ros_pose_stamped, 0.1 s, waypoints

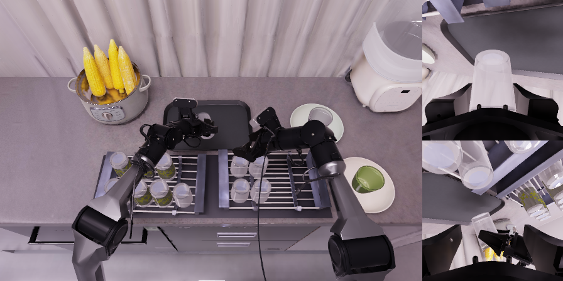R 399 -106 184, 29 68 -68, -73 61 30, 83. L 508 21 138, 63 -43 -65, 33 90 -28, 56. Camera 10 -11 859, 51 1 -86, -1 -100 -1
right_pose: {position: {x: 0.3989, y: -0.1064, z: 0.1841}, orientation: {x: -0.335, y: 0.853, z: 0.285, w: 0.282}}
right_gripper: {position: 0.0833}
left_pose: {position: {x: 0.5080, y: 0.0210, z: 0.1378}, orientation: {x: 0.100, y: 0.902, z: -0.197, w: 0.370}}
left_gripper: {position: 0.0565}

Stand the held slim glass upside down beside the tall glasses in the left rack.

right_pose: {position: {x: 0.3962, y: -0.0876, z: 0.2177}, orientation: {x: -0.297, y: 0.833, z: 0.354, w: 0.306}}
right_gripper: {position: 0.0844}
left_pose: {position: {x: 0.4905, y: 0.0276, z: 0.1671}, orientation: {x: -0.047, y: 0.892, z: -0.314, w: 0.321}}
left_gripper: {position: 0.0439}
